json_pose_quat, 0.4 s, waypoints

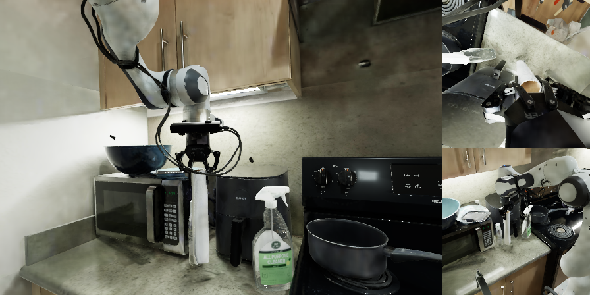R 592 25 286, 0 0 -100, -34 94 0, 49. Camera 6 -292 391, 93 38 0, 38 -92 -3
{"arm": {"position": [0.592, 0.025, 0.286], "rotation": [0.002, 0.172, -0.985, 0.002], "gripper": 0.049}}

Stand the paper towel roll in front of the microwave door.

{"arm": {"position": [0.523, 0.144, 0.289], "rotation": [0.002, 0.207, -0.978, 0.000], "gripper": 0.009}}
